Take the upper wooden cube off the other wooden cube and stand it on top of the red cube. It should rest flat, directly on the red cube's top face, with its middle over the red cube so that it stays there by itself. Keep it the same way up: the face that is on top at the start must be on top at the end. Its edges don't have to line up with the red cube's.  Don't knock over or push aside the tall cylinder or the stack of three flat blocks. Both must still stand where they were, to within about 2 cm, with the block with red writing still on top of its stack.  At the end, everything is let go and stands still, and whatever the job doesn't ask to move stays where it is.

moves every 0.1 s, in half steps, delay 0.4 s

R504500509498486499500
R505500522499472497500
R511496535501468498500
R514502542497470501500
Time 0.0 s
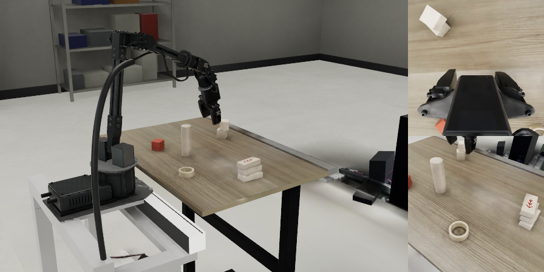C519 R502602580519596521453490587056

R516504553498470499500
R516506560498468499500
R516504565497468501500
R515506562497470501500
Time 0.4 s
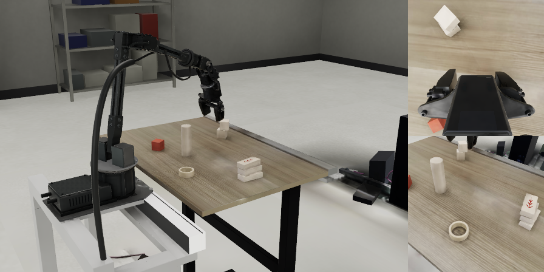C519 R504601585517596524435492576056

R514508563497470501500
R507510559497472501500
R504510545500480500500
R501512536499480502500
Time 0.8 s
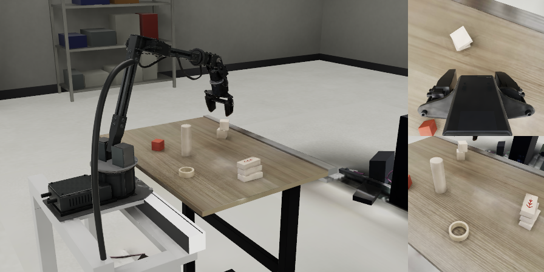C519 R510600595514596525420496559056

R501512532497480501500
R501514529497482501500
R497510524499486502500
R494512520499486502500
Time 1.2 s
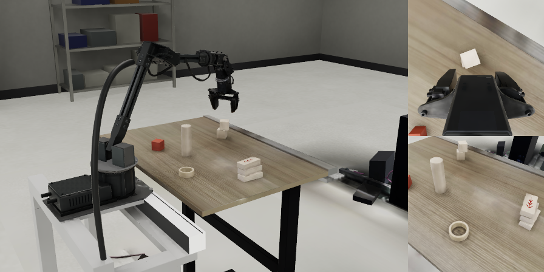C519 R513601604510596526410498543056

R494514517500484500500
R494514517500482500500
R494514513499484502500
R494514510499478502500
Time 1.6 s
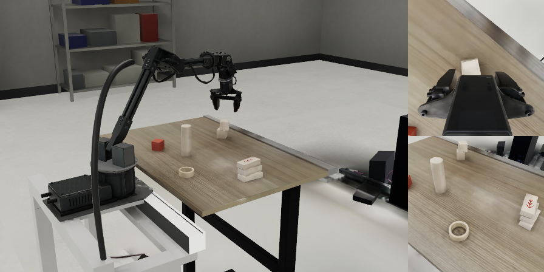C519 R515602608508597525405499531056

R492514509497470501500
R493510507499482502500
R497504505
R494502506
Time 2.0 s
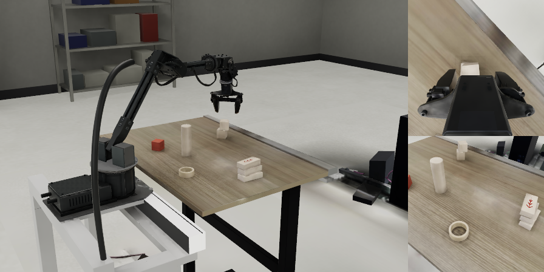C519 R515604610505597525402501518056

R495502504
R495502504
R495500504
R498502503
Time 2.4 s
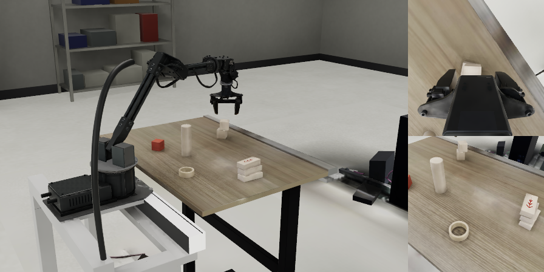C519 R514605611503597524400501507056

R498502503
hold
hold
hold
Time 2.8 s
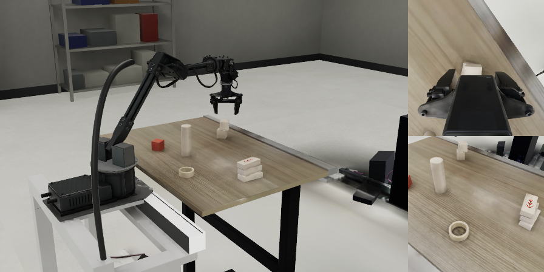C519 R514605611502597525400501507056

R498512499
R498524499501502498500
R497538498
R496546500
R494540501
R494536501
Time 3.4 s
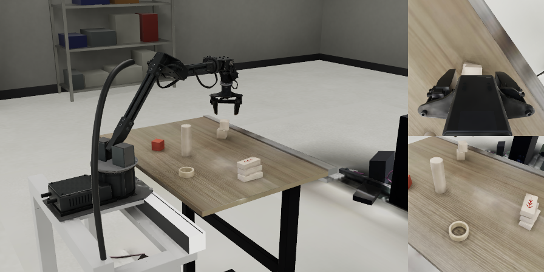C519 R514607611502597525400500507056

R497526501
R497516501
R498508499500500500460
R500504500500500500460
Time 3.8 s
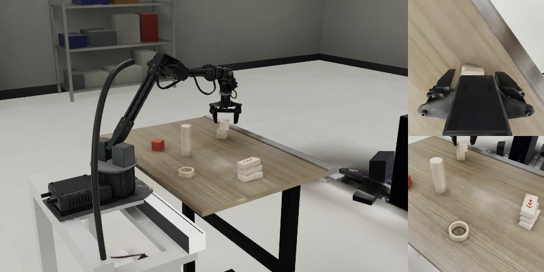C519 R514615611503597525400501508056

R500502500500500500460
R500502500498500499472
R500502500500500500473
R500502500500500500473
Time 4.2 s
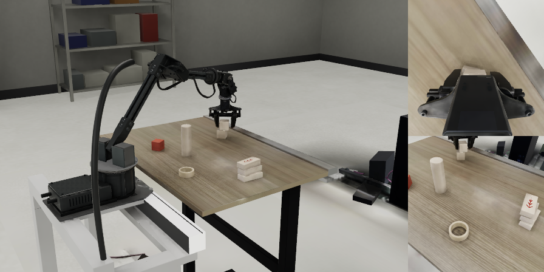C519 R513617611502597525400500508035

R498488499
R496476500
R479462489
R461452480
R446452473
R438458470
R445468470
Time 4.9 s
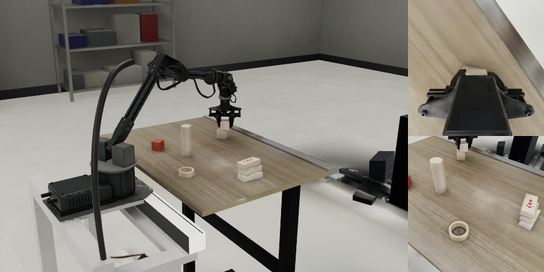C519 R513616610502597524400500508028

R443474471
R439476469
R441480470
R441482470
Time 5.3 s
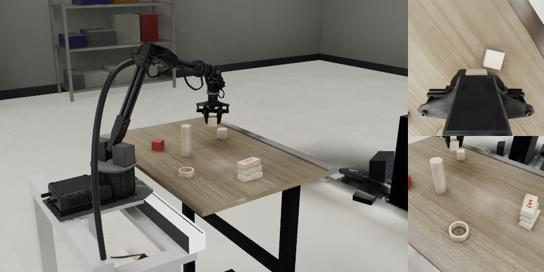C519 R502611604500597522400499507028

R438484468
R442484468
R441488470
R440492467
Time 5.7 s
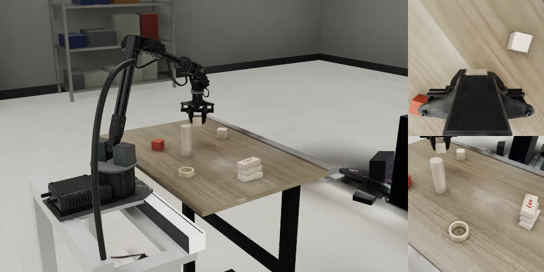C519 R489609597500597523400498508028

R442494468
R448494474
R457496478
R464498482
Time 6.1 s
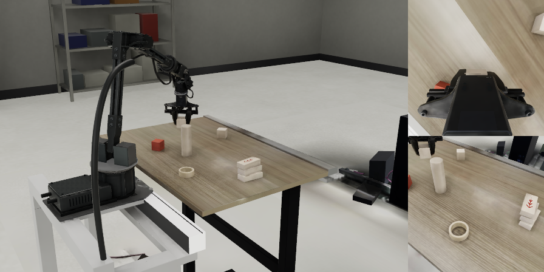C519 R478609592500597523400498508028

R475498487
R482498491
R485502490
R486502491
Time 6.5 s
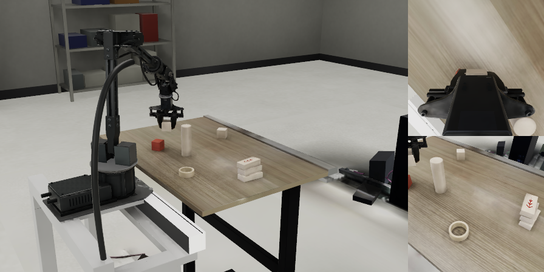C519 R468610586500597523400498508028

R488502493
R490502494
R495498497
R497500498
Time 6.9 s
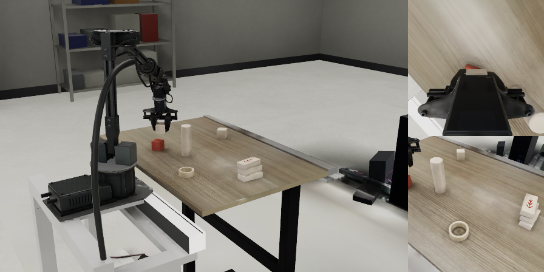C519 R464611584500597523400498508028

R498506499
R498504499
hold
hold
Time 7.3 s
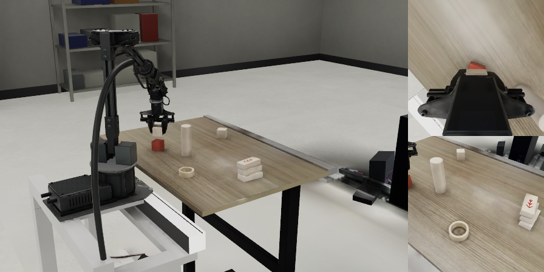C519 R462612583500597523400499507028

hold
hold
hold
R498504499
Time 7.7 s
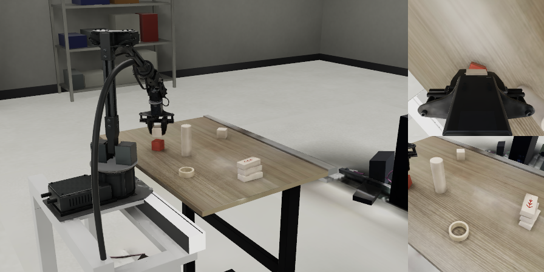C519 R462613583501597524400499507028

R496510500
R496518500
R497522498
R499518497
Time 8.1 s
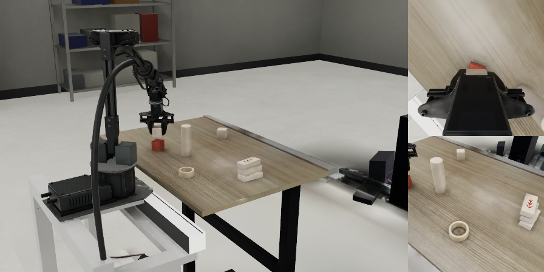C519 R462613583501597524400499508028

R498518499
R498514499
R498510499
R498506499497500501529
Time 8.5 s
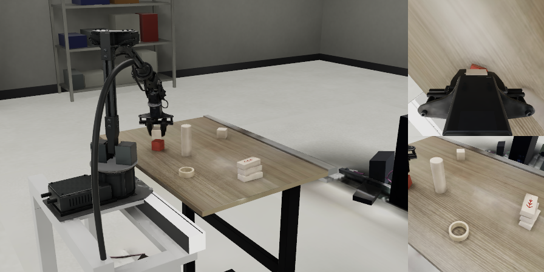C519 R462615584502597526400500508028

R499506497497500501529
R499504497497500501523
R498504499500500500505
hold
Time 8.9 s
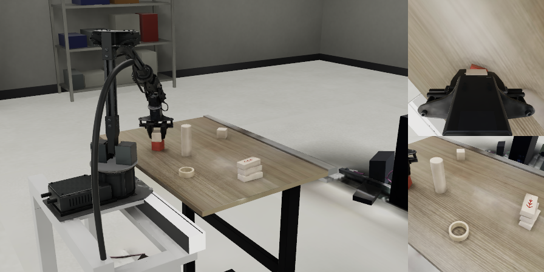C519 R462617584502597525400500508030

hold
hold
R500490500
R501480498
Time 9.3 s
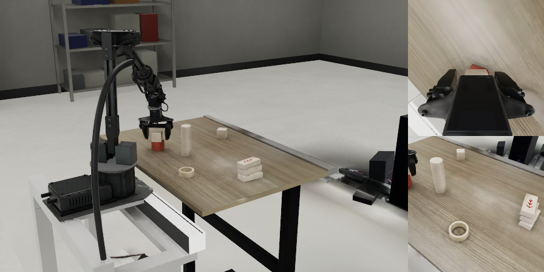C519 R462617584502597525400500508055

R499462494
R500446493
R501436491
R502436489
R504446490
R504456493
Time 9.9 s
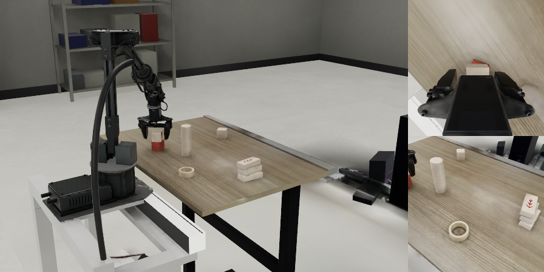C519 R461615581501598522400499507055

R505474496
R504486500
R504492500
R504492500
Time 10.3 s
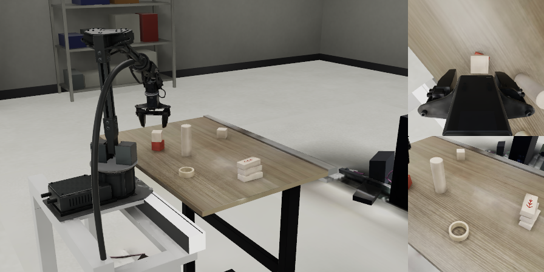C519 R460605579501597522400499506055

R504492500
R502494501
hold
hold
hold
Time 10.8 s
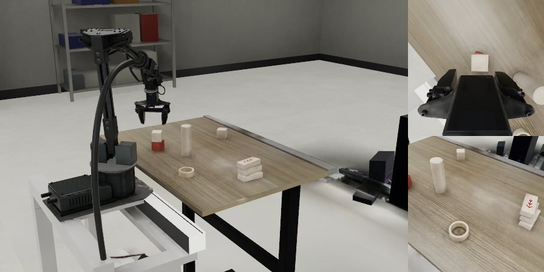C519 R460603579501597524400499506055

hold
hold
hold
hold
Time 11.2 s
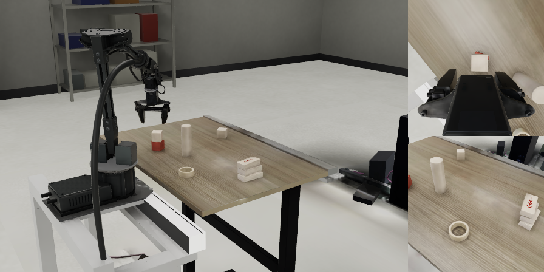C519 R460603579501597524400500506055

hold
hold
hold
hold
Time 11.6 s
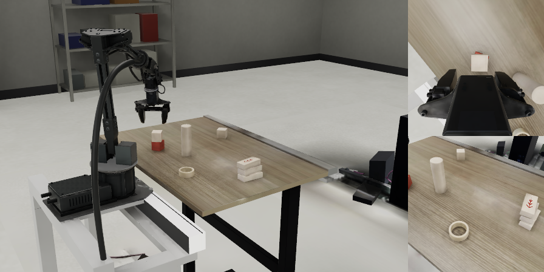C519 R460603579501597524400500506055

hold
hold
hold
hold
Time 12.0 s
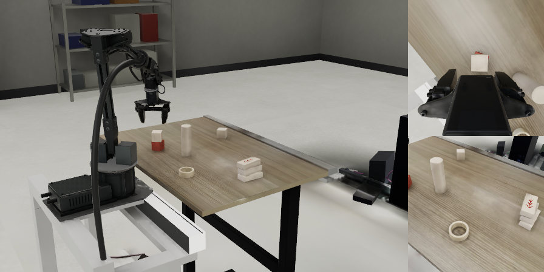C519 R460603579501597524400500506055

done
